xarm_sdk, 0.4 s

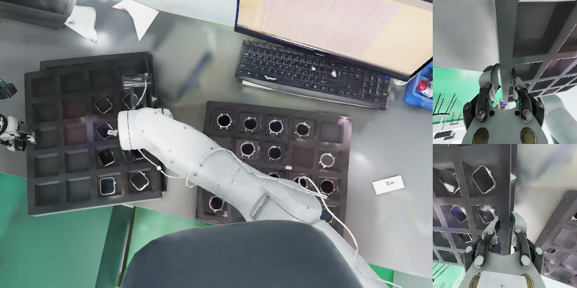R 481 159 91, 35 14 -93, 8 -99 -12, 20. L 457 472 88, -6 -17 -98, 9 -98 16, 21. Camera 191 4 994, 24 -2 -97, -7 -100 0
right.set_servo_cartesian([480.8, 159.1, 91.2, -172.8, -21.1, 1.9])
right.set_gripper_position(138)
left.set_servo_cartesian([457.5, 472.4, 88.2, 170.7, 4.5, 4.6])
left.set_gripper_position(148)

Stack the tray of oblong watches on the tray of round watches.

right.set_servo_cartesian([483.8, 159.9, 95.3, -172.7, -21.7, 2.0])
right.set_gripper_position(0)
left.set_servo_cartesian([459.5, 472.4, 90.9, 170.7, 4.1, 4.5])
left.set_gripper_position(0)
